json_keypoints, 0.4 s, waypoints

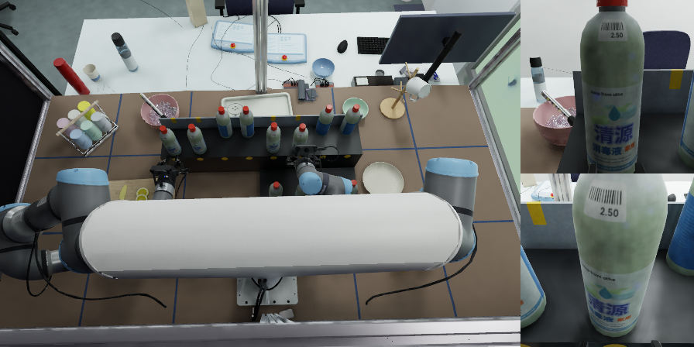R 464 -167 218, 70 -1 -71, -1 -100 0, 57. L 476 402 217, 94 -1 -34, -1 -100 -1, 37. Camera -149 16 1496, 39 0 -92, -3 -100 -1
{"right": {"points": [379.8, -166.3, 303.6, 464.7, -128.7, 218.4, 463.7, -205.7, 218.2]}, "left": {"points": [362.8, 403.5, 257.5, 475.3, 374.0, 216.3, 475.9, 430.8, 216.7]}}

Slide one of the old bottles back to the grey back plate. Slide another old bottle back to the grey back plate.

{"right": {"points": [379.7, -165.9, 301.4, 464.5, -127.9, 216.3, 463.6, -205.4, 216.0]}, "left": {"points": [362.8, 403.4, 257.5, 475.3, 374.0, 216.3, 475.9, 430.7, 216.7]}}
